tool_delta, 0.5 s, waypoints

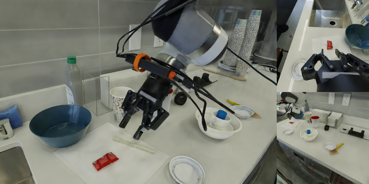R -3 303 382, -48 77 -43, -69 -2 73, 55. Camera 396, 3 44 90, 100 -6 0

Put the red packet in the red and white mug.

R504519531498504505500
